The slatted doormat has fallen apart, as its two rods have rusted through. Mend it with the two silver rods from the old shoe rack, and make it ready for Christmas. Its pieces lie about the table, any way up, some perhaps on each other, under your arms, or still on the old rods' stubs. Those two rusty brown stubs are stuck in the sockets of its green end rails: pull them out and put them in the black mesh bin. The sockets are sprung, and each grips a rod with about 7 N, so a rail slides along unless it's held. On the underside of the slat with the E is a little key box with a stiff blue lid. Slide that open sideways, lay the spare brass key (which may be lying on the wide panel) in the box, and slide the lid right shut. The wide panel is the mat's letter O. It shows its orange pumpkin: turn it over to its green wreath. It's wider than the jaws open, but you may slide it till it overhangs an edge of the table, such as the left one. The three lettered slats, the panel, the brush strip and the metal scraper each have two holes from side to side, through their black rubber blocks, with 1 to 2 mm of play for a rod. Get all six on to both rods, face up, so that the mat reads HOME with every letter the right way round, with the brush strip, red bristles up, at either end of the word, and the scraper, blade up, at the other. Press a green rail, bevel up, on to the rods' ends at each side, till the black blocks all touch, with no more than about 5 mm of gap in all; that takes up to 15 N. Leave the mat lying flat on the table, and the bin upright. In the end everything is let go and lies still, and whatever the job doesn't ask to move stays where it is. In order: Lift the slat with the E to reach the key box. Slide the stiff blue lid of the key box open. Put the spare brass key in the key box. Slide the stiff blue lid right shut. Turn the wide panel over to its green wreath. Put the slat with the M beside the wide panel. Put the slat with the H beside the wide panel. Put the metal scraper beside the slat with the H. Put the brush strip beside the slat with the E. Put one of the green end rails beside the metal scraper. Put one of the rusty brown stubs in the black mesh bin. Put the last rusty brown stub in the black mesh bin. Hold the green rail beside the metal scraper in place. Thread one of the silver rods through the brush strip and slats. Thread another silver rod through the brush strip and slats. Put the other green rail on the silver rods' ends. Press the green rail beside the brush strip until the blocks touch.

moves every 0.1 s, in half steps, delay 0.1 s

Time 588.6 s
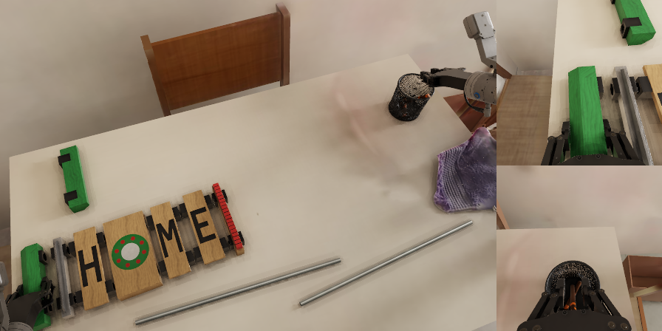C558 R607666417473557577595500533022e620604289 L390698301472562574594500535040e390606193

L500504498
hold
hold
L500502500500498500514
L500502500500498500509
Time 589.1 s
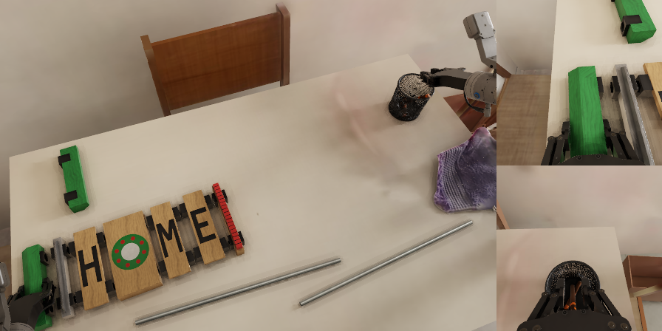C558 R607666417473557577595500533022e620604289 L390699301472562574593500535040e390607194

L500504498500500500507
hold
hold
hold
